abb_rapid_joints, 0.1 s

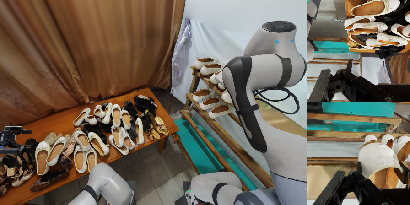R joints 7 -35 -2 -94 -15 74 56, 324 -323 675, 26 -20 -94, 83 55 11, 59. L joints -37 -63 72 -85 14 63 89, 174 693 466, 36 -61 -71, 86 51 0, 88. Camera -129 70 1092, 68 -2 -73, 0 -100 3
T_ROB_R: MoveAbsJ [6.8,-35.4,-2.1,-93.9,-14.9,73.9,55.9], vmax, fine, tool0;
T_ROB_R: g_MoveTo 58.7;
T_ROB_L: MoveAbsJ [-36.7,-63.3,71.9,-84.6,14.3,63.4,89.1], vmax, fine, tool0;
T_ROB_L: g_MoveTo 88.0;

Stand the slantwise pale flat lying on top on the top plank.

T_ROB_R: MoveAbsJ [5.0,-29.7,-8.6,-93.4,-18.6,80.3,50.2], vmax, fine, tool0;
T_ROB_R: g_MoveTo 20.1;
